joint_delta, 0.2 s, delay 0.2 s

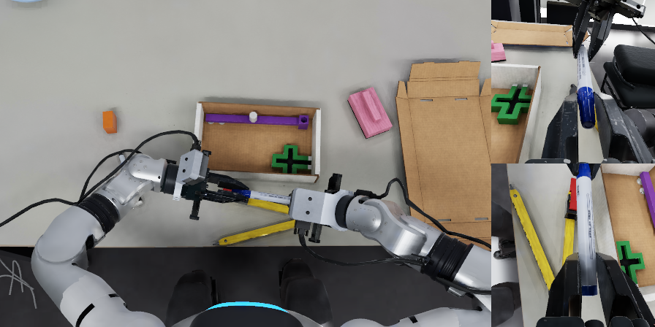R joints -63 -84 74 -37 53 20 21, 242 -70 105, 28 65 -71, 96 -14 24, 13. L joints -55 56 -82 14 -75 -18 -62, 255 18 104, -13 -98 -16, -98 10 14, 12. Camera 60 6 938, 28 1 -96, 3 -100 0

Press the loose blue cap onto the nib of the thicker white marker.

R499515491493510490489487 L497484502486502498507488
